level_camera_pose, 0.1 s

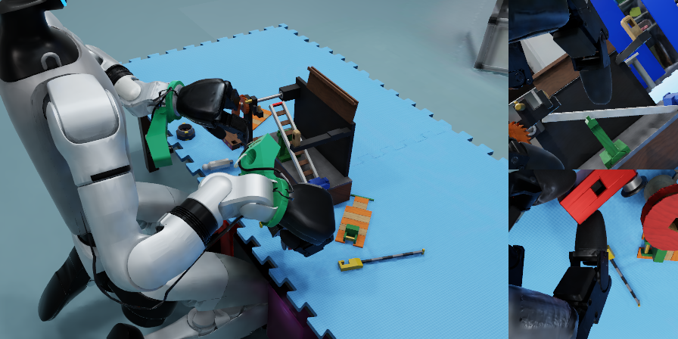R 62 577 576, -14 96 24, 96 6 29, 20, tips 7 72 125, 4 102 118, -42 46 51. L -40 530 773, 52 81 26, -74 28 61, 51, tips -8 -57 130, -9 -116 125, -46 -48 60. Camera 655, 0 62 79, 100 0 0
R516644394486596524596506529020t500500500i500500500m500500500 L490633443552581526426528561051t500500500i500500500m500500500

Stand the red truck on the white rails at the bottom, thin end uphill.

R519637399488593534594501533000 L490633443552581526426528561057t500499500i500501500
